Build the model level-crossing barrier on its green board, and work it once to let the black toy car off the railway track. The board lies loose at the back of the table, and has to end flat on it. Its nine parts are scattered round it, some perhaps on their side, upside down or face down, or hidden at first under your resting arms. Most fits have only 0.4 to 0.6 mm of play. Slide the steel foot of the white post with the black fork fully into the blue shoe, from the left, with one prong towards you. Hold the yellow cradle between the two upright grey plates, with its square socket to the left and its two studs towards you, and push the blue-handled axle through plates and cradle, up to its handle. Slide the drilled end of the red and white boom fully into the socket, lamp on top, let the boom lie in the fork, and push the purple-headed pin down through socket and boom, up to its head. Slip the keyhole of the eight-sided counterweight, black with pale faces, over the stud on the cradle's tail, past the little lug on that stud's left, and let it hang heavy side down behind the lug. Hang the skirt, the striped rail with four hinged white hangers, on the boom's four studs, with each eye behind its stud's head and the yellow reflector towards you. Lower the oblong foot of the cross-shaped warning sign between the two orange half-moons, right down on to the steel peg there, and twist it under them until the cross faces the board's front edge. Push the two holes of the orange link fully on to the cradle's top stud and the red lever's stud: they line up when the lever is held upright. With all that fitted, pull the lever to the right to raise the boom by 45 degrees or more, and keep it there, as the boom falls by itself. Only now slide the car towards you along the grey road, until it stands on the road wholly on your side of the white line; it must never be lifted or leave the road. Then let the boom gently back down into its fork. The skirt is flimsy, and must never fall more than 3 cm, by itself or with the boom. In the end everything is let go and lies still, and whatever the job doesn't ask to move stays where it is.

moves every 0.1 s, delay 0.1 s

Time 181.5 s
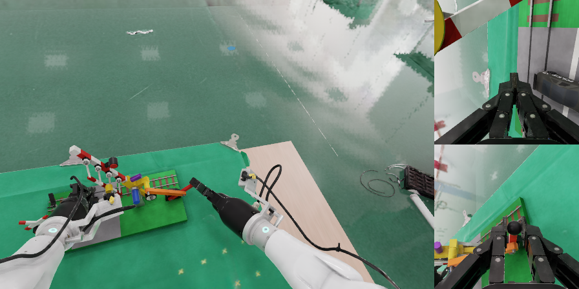C551 R500666346443542570562579503018e585591236 L427676343488564576519576438000e420574228

L500511495
L501510499
L500508499
L502507499
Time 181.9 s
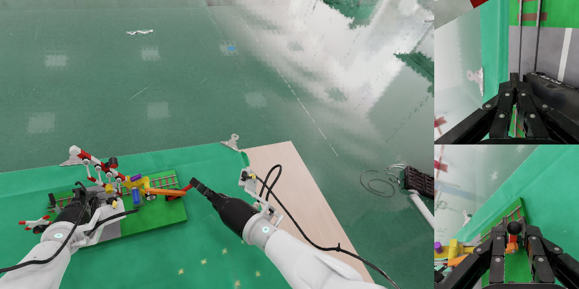C551 R500666346443542570562579503018e585591236 L427680342486564575519577439000e423577227

L503504495
L505502489
L506502483
L504502481
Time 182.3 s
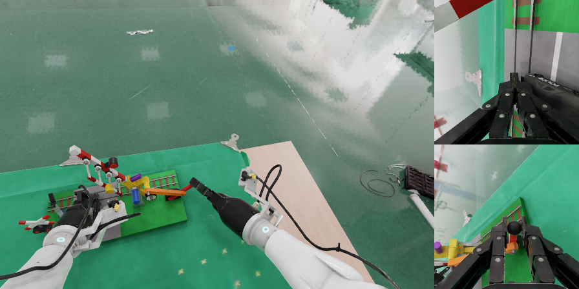C551 R500666346443542570562579503018e585591236 L429681340486564576519577439000e423578226

L503502480
L503502480
L503503481
L503503483e495507487
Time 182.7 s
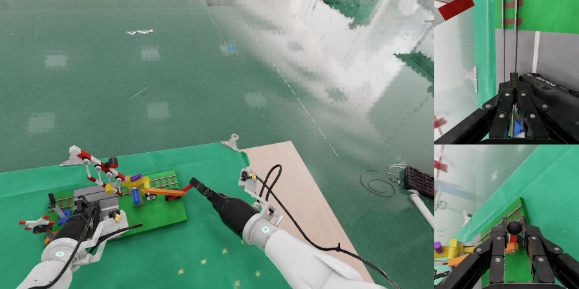C551 R500666346443542570561579503018e585591236 L431680335486564576519577439000e420579223

L502503486e497507489
L501503488
L500504492
L499504495
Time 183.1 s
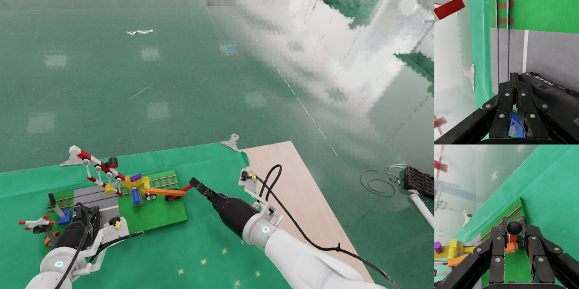C551 R500666346443542570561579503018e585591236 L432680330486563576519577439000e418581220

L499504496
L499504496
L499504496
L499503496
L499503496
L499503497
L500503497
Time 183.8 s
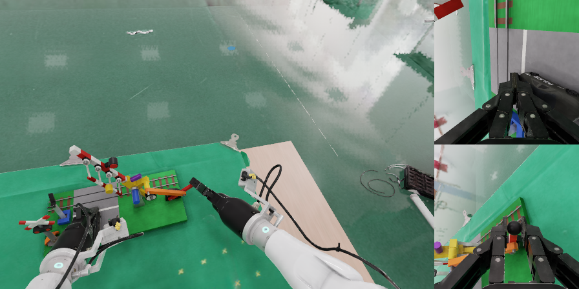C551 R500666346443542570561579503018e585591236 L432680330486563576519577439000e418581219

L499503497
L500503497
L499503497
L500503497
L499503497
L500503497
L499500498
L499497499
L499492501
L499488503
L499483505500497497500
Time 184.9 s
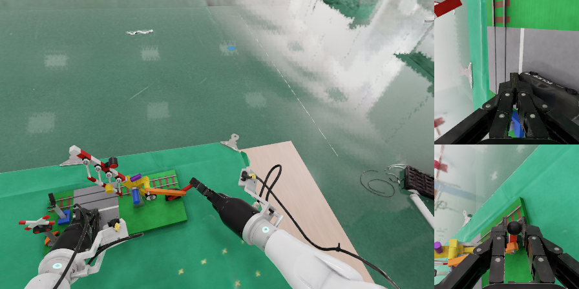C551 R500666346443542570561579503018e585591236 L432679328486565575519576438000e416579220

L498481505500495494500
L501477503497486483500
L503476500494478474500
L507472500493471469500
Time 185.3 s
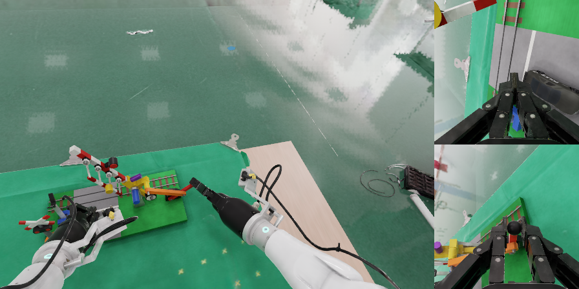C551 R500666346443542570561579503018e585591236 L433674328488570570540568439000e413574222

L508474495491467467500
L510473491491464469500
L509472489491462471500
L512472486492461473500
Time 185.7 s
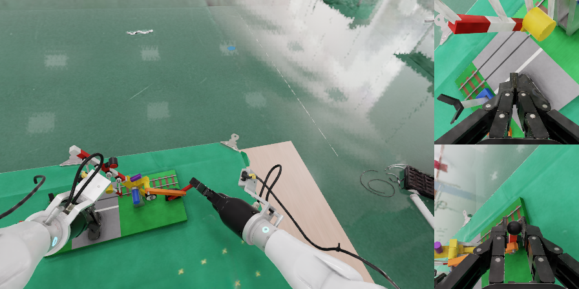C551 R500666346443542570561579503018e585591236 L435665324492583555588532466000e411566229

L512469487493460475500
L511468489493459478500
L511467492494457480500
L510470495496461484500
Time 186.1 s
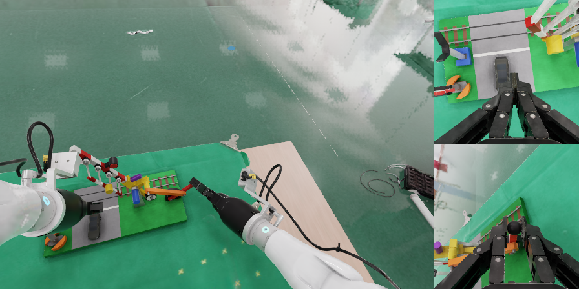C551 R500666346443542570561579503018e585591236 L440654317494591541597496523000e415560235

L510473496497465487500e513474520
L507480498498475492500e507473516
L503484501499485496500
L501492500499493498500
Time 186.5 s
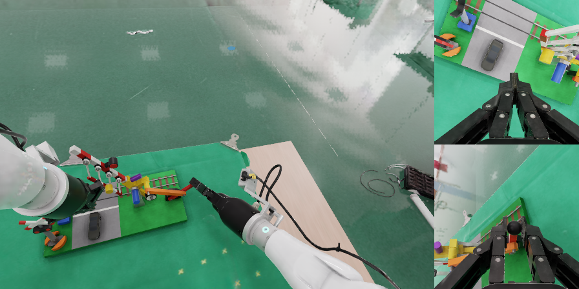C551 R500666346443542570561579503018e585591236 L443646316493594534577483561000e419553242

L500495502
L500496503
L500496503
L500496503
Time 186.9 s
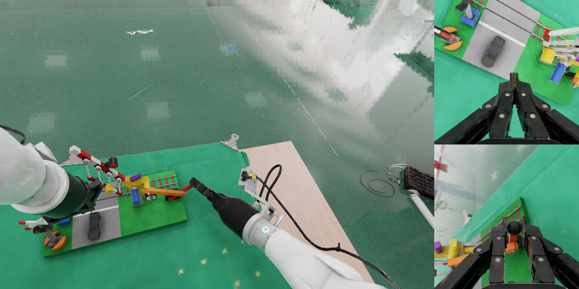C551 R500666346443542570561579503018e585591236 L443645315493594532573483566000e420552243

L500496503
L500497503
L499498502
hold
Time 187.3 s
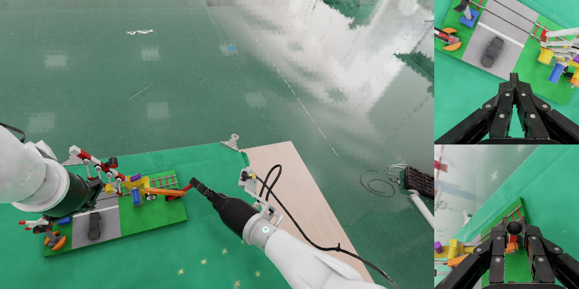C551 R500666346443542570561579503018e585591236 L443644315493594533573483566000e420551243

hold
hold
R499498499502499498500
R497496499504498496500
R496494498506496493500
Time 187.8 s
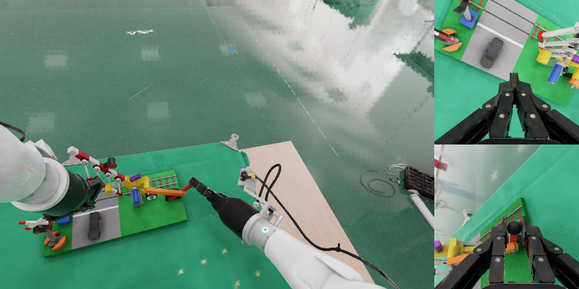C551 R500665346443542570563577505018e585591235 L443644315493594533573483566000e420551243

R494493498507494490500
R492491498510492487500
R491491497512491485500
R489491497512491485500
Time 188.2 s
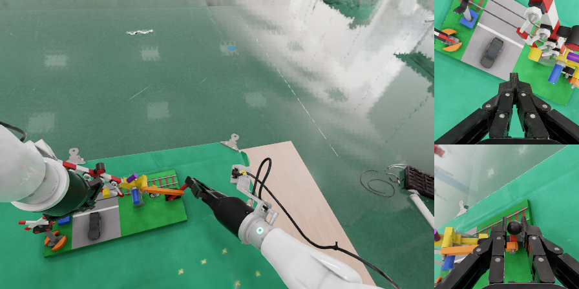C551 R497662345442542570573565521018e586592234 L443644316493594533573483566000e420551243

R488491497512491485500
R488492496513491484500
R487492496513491484500
R487494496512492486500
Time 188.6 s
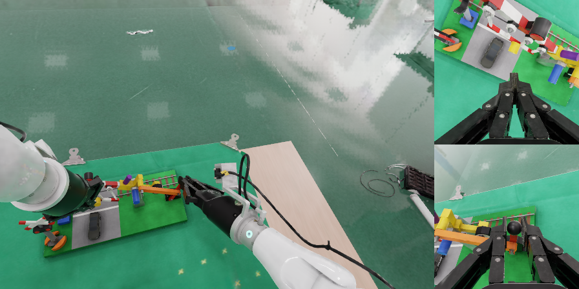C551 R492659344442543570581542541018e585593233 L443644316493594533573483566000e420551243

R487495496511492487500
R488496497509494489500
R489497497508495491500
R490497497506495492500
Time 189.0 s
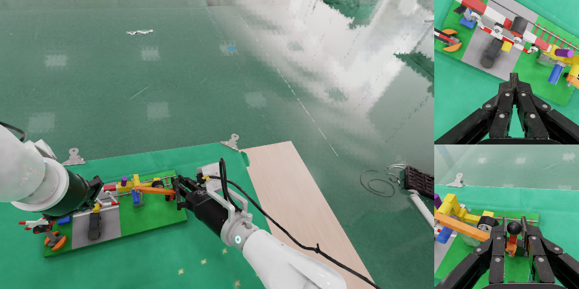C551 R487657343443542570582521554018e583594233 L443644316492594533573483566000e420551243

R492498498505496493500
R492498498506496493500
R492499498506496494500
R493499498505496495500
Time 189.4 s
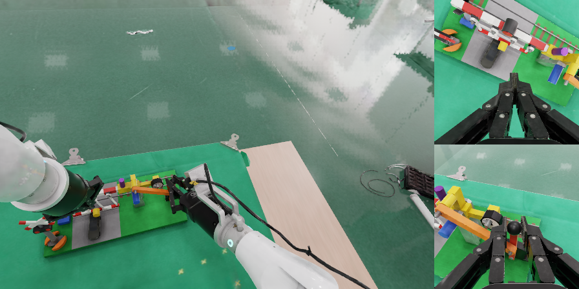C551 R485657342443543570580509559018e581594233 L443644316492594533573483566000e420551243

R494499498504497495500
R496499499502498497500
R498499499
hold
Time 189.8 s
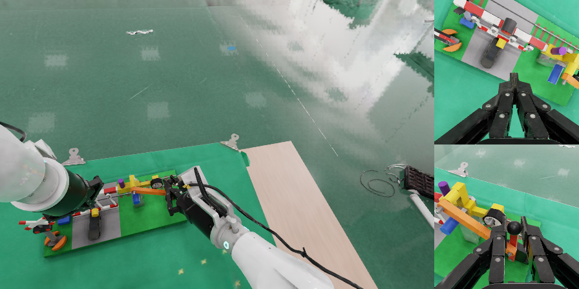C551 R483656342443543570578501563018e580595233 L443644316492594533573483566000e420551243

hold
hold
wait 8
R499499500500500500514
R499500500500500500512
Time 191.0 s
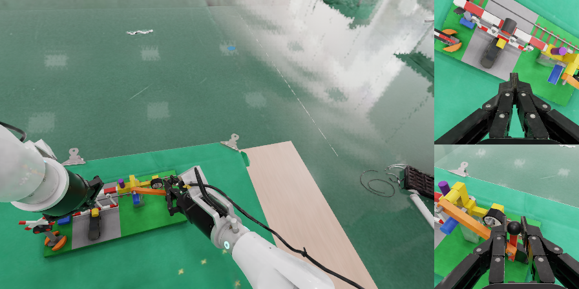C551 R483656341443543570578501563018e581594233 L443644316492594533573483566000e420551243

R500501501500501500509
R503504501
R502503500
R502503500
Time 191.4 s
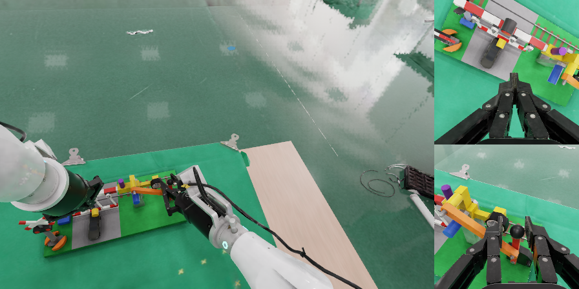C551 R482655341443542570578501563029e580595233 L443644316492594533573483566000e420551243

R501502500
hold
hold
R503501498
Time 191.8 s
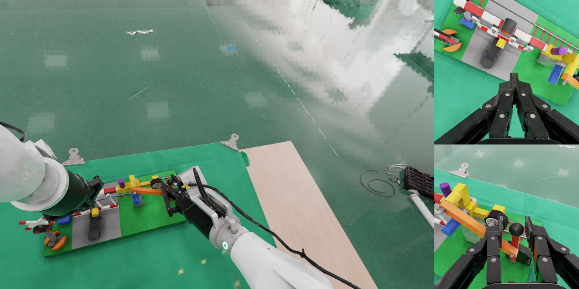C551 R482656341443542570578501563029e580595233 L443644316492594533573483566000e420551243

R505502495
R507503490
R509504488
R512505485
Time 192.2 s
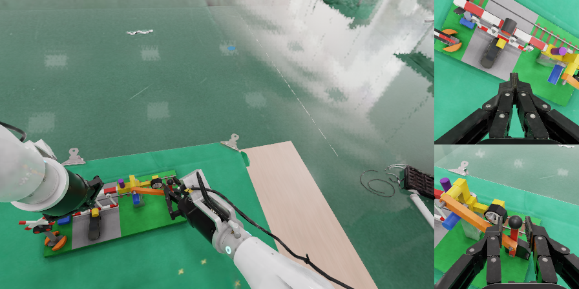C551 R484657339443542571578501562029e582596230 L443644316492594533573483566000e420551243

R514506484
R513506484
R511506486
R507503490
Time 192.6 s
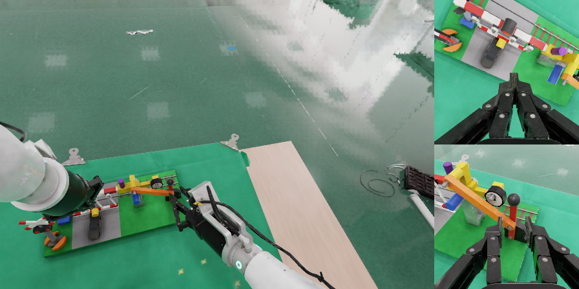C551 R489659333443542571578501562029e585596224 L443644316492594533573483566000e420551243

R505502493
R503500497
hold
hold
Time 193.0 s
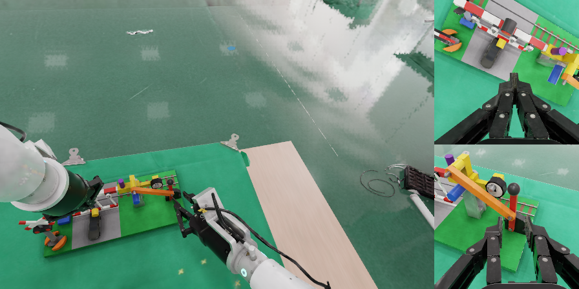C551 R491660331443543570578501562029e586597221 L443644316492594533573483566000e420551243

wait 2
L502501495499501499540
L503501490498502498540
L506501481496501497540
L507502475495500497532e489486499
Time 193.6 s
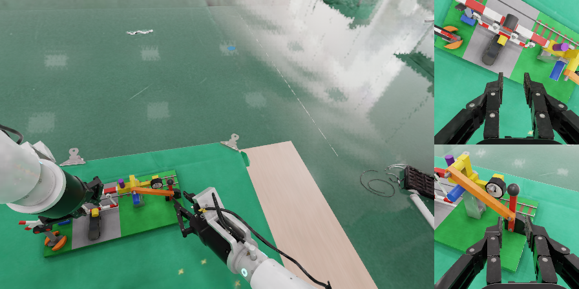C551 R491660331443542570578501562029e586597221 L444644313494595531573483566033e419550242

L507501479495499499520e494481503
L503498487496499502511
L504498495
L504500497
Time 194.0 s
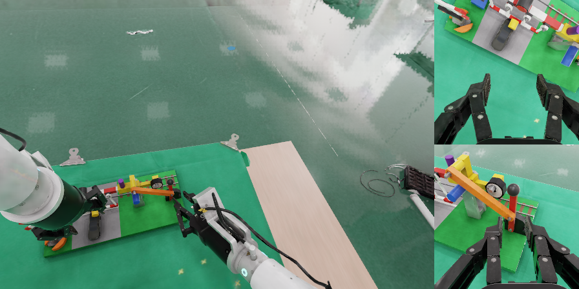C551 R491660331443542570578501562029e586597221 L445644306494596526572486568059e418546243

L501501499
hold
hold
L502501499
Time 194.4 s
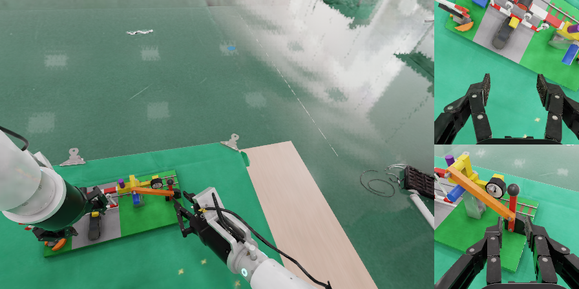C551 R491660331443542570578501562029e586597221 L445644306494597525572487568059e418546243

hold
hold
hold
hold
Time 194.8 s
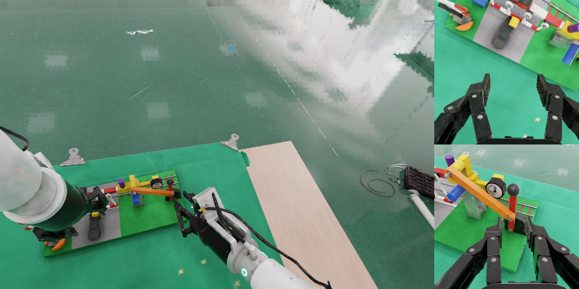C551 R491660331443542570578501562029e586597221 L445644306494597525572487568059e418546244

hold
hold
hold
hold
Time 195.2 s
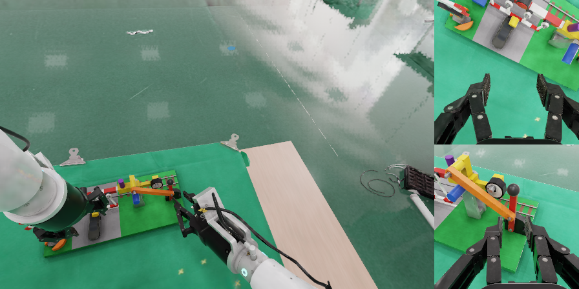C551 R491660331443542570578501562029e586597221 L446644306494597525572487568059e418546244

done
